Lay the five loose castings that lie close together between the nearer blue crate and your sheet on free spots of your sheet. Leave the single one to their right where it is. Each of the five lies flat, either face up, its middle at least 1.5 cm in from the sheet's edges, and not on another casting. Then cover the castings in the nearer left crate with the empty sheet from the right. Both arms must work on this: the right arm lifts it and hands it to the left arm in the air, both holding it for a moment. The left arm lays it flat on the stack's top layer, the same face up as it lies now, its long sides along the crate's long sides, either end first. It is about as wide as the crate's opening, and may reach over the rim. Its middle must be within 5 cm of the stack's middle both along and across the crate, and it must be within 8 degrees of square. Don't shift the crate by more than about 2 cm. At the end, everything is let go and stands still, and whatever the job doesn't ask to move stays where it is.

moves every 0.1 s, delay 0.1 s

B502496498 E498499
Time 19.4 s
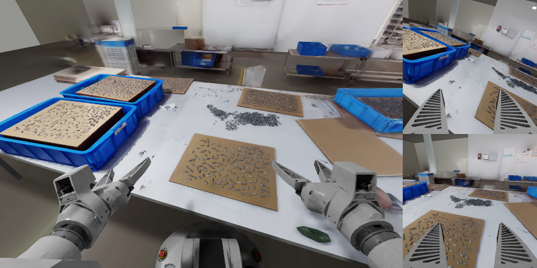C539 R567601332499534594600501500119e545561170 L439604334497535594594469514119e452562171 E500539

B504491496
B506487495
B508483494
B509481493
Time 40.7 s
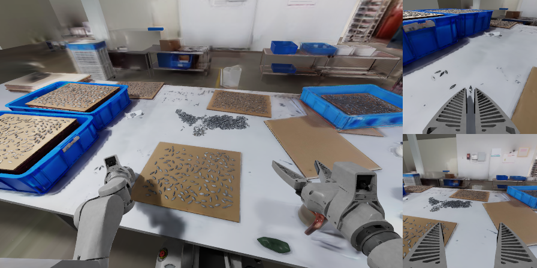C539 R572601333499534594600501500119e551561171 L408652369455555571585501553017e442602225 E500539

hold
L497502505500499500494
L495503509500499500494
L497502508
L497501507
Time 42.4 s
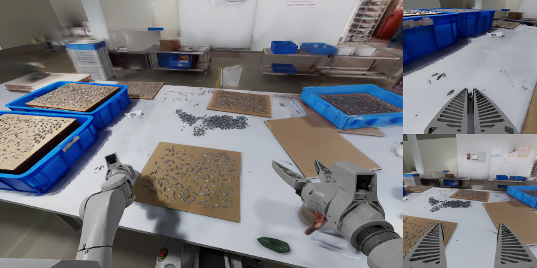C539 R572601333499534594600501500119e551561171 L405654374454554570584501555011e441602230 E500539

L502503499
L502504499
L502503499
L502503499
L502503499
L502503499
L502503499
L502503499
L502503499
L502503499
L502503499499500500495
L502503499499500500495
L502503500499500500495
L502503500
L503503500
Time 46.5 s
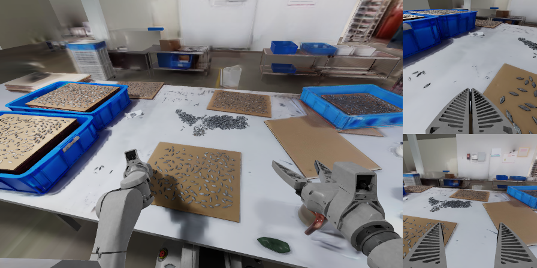C539 R572601333499534594600501500119e551561171 L428649374461555574589501546003e444603228 E500539

L515499501
L513499501501501501500
L507499500
L505501500501501501500
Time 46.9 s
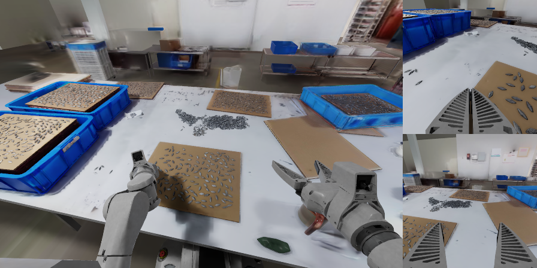C539 R572601333499534594600501500119e551561171 L434650374463555575590501543003e445602228 E500539

L504502500
L504502501
L503501501
L502501501
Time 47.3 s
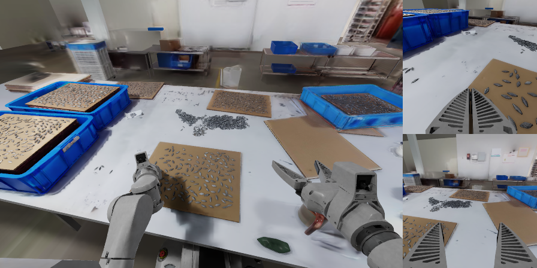C539 R572601333499534594600501500119e551561171 L437651373464555576591501542003e445602227 E500539

Le495500501
L497500501e494500501
L498501501
L499502502
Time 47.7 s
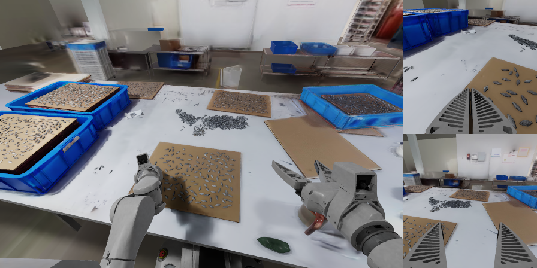C539 R572601333499534594600501500119e551561171 L437652373464555575591502542003e444602227 E500539

hold
hold
hold
hold
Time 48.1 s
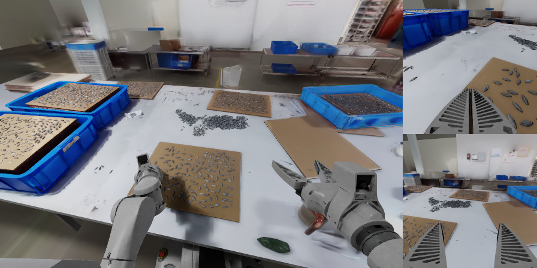C539 R572601333499534594600501500119e551561171 L437653373463554576590501543003e444602227 E500539

L499495501500501500515
L499490501500501500515
L489487500500501499510
L477486500
L470489499501502500500
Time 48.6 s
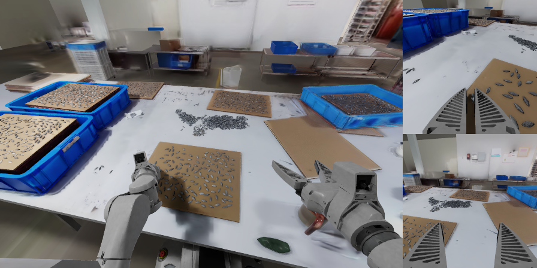C539 R572601333499534594600501500119e551561171 L434650373465555575591502542017e442602227 E500539

L468493499501503500500
L466496497
L467496498501502501500
L467497498501503500500
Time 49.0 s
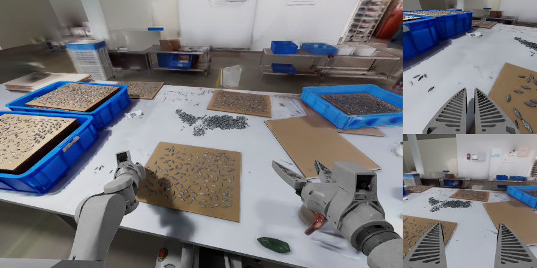C539 R572601333499534594600501500119e551561171 L421648372467555577592501539017e435600224 E500539

L466497498500503500500
L466499497500503501500
L467500497
L466500498501503500500
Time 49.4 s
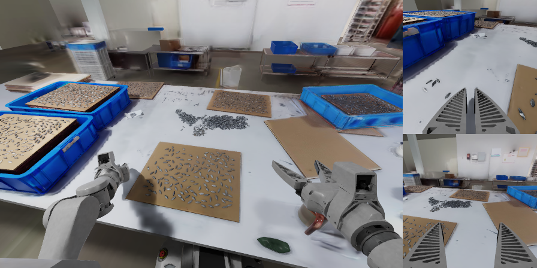C539 R572601333499534594600501500119e551561171 L407648371469555578593502536017e427597222 E500539

L467499499501503500500
L466500498500503500500
L469500499
L479499500
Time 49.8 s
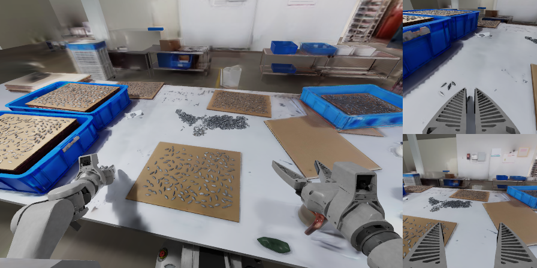C539 R572601333499534594600501500119e551561171 L394649369472556578595501532017e419594220 E500539

L484498501501501500500
L483499501501502500500
L482499500
L486498500
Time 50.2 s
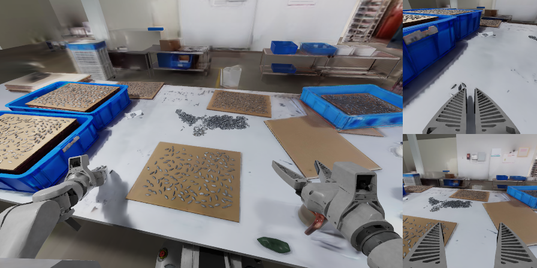C539 R572601333499534594600501500119e551561171 L387650369474556579595501531017e415591219 E500539

L491498501
L493498502501501500500
L493499502
L493499502
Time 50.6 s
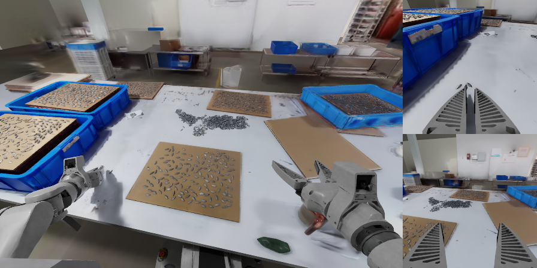C539 R572601333499534594600501500119e551561171 L383651368474556579595501530017e413590219 E500539

L494498501
L494498501
L494498502
L495498502502501500500
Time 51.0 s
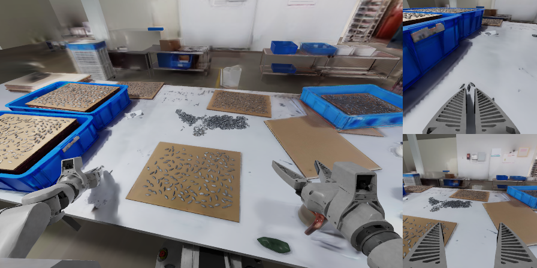C539 R572601333499534594600501500119e551561171 L381652368475556579595501530017e412590219 E500539

L497496502
L497497501
L498496502
L498496502
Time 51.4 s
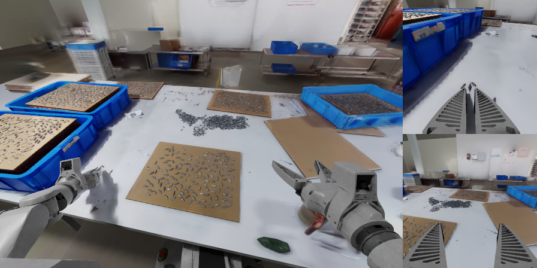C539 R572601333499534594600501500119e551561171 L380653368475555580596501529017e412589219 E500539

L498496502
L498495502
L498495502
L499496502
L499496502
L499496502
L499496502
L499496502
L499497502
L500497502
L500498501
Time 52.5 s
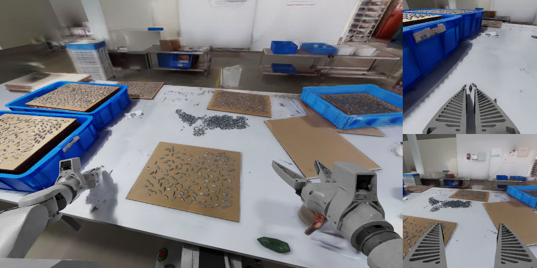C539 R572601333499534594600501500119e551561171 L380652368475555580596501529017e412589219 E500539

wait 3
L498501506500500501494
L497502510500499501494
L497502509
L497501508
L497502508
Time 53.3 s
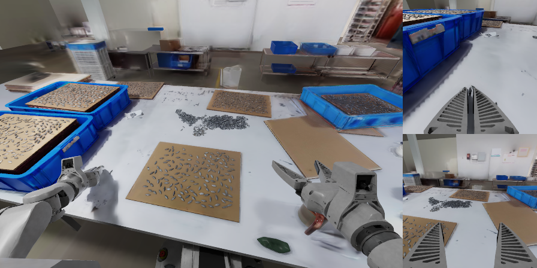C539 R572601333499534594600501500119e551561171 L380653371475555580596501529011e412590221 E500539

L497501507
L497501505
L497503504
L497503504
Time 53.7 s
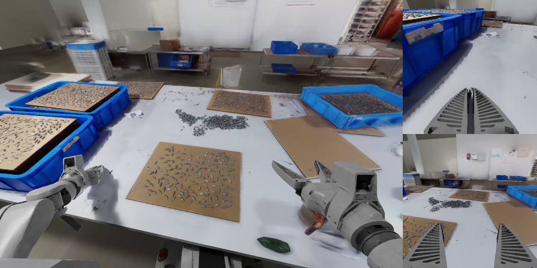C539 R572601333499534594600501500119e551561171 L379653373475554580595501530011e411590223 E500539

L498503504
L499502503
L500502502
L500503502
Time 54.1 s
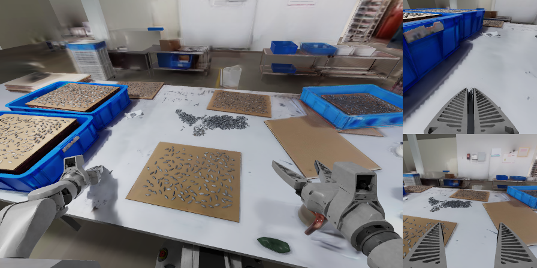C539 R572601333499534594600501500119e551561171 L378654374474554580595501530011e411590224 E500539

L500503501
L501503500
L501503500
L501503500
L501503500
L501503500
L501503500
L501503500
L501503500
L501503500
L501503500
L501503500
L501503499
L501503499499500500495
L501503499499500500495
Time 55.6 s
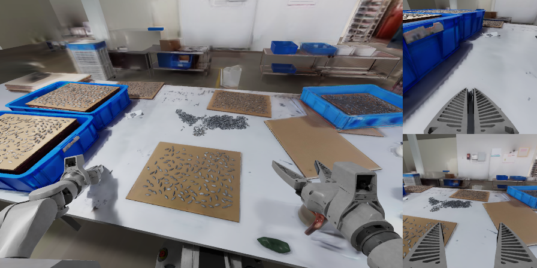C539 R572601333499534594600501500119e551561171 L378654374474554580595501530009e411590224 E500539

L499503499499500500495
L499503499
L499503499
L499503499
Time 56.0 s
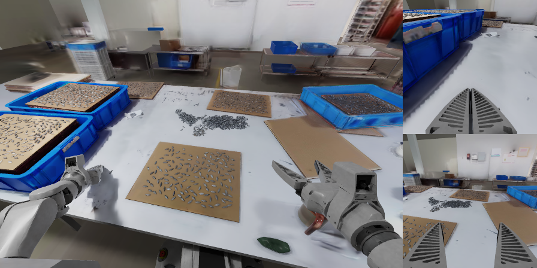C539 R572601333499534594600501500119e551561171 L379654375474554580596501530003e411590225 E500539

L499503499499499500508
L499503499
L499498498
L499493498
L508489501500501500500
L518488504500502500500
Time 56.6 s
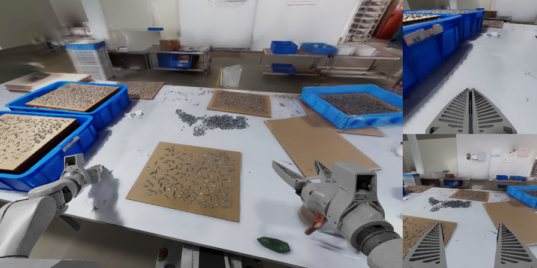C539 R572601333499534594600501500119e551561171 L379652374474554580595502530003e411591225 E500539

L527491505500503499500
L532494506500504499500
L533497506499504500500
L533498506499504500500
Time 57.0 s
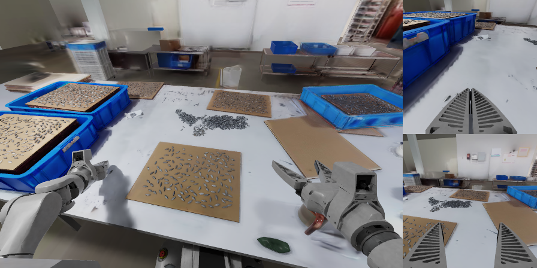C539 R572601333499534594600501500119e551561171 L390649377478554581597501525003e412591225 E500539

L532497507500504500500
L532497508500504500500
L531498508500504500500
L530497508500504500500
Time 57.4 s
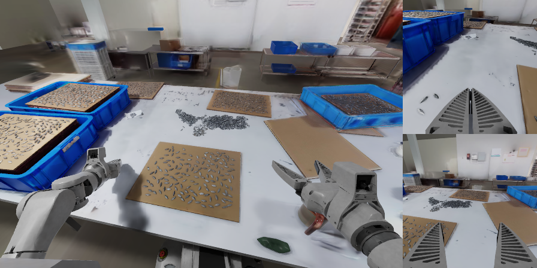C539 R572601333499534594600501500119e551561171 L404649379484555582598501519003e413592226 E500539

L530498507500504501500
L531498508500504501500
L531499508500504501500
L530499508500503500500
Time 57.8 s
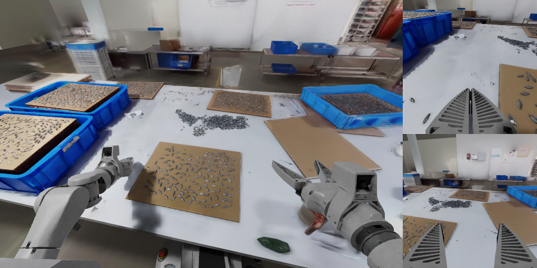C539 R572601333499534594600501500119e551561171 L417648381489555583599501512003e415594229 E500539

L530500508500503500500
L530500508500504501500
L517499506
L513500505501501501500
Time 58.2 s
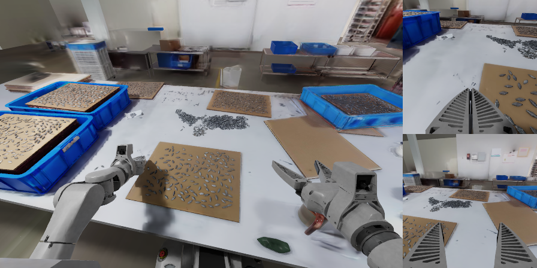C539 R572601333499534594600501500119e551561171 L430649384494555583600501507003e417595232 E500539

L515501505501502500500
L516501505
L511500504500501500500
L508501504
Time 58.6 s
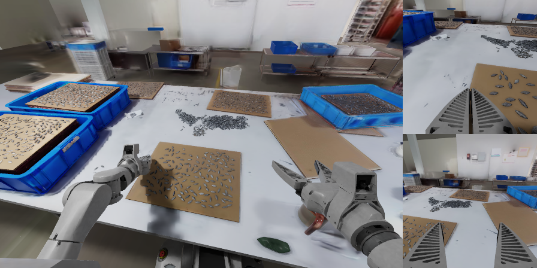C539 R572601333499534594600501500119e551561171 L436650385496555584600500504003e418596234 E500539

L506503503500501501500
L506504502
L504502503
L504501503
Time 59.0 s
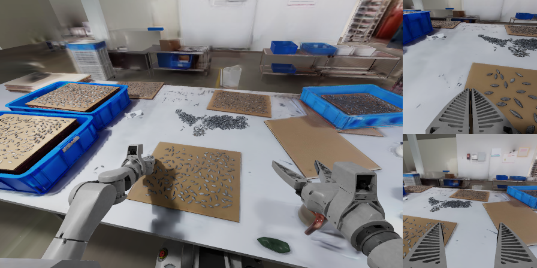C539 R572601333499534594600501500119e551561171 L439651386497555584600501503003e418596235 E500539

L502500503
L500502502
L499504502
L499504501
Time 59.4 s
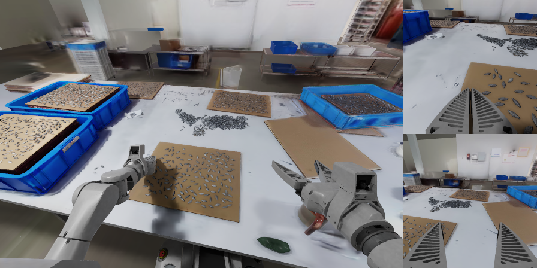C539 R572601333499534594600501500119e551561171 L440652386498555584600501503003e419597235 E500539

L498502501
hold
hold
hold
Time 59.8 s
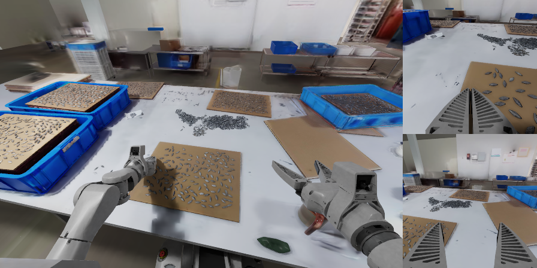C539 R572601333499534594600501500119e551561171 L440653386497555584600501503003e419597235 E500539

L499495501500501501515
L499491501500501500515
L489488498500502500509
L481489495
L474494491499503500500
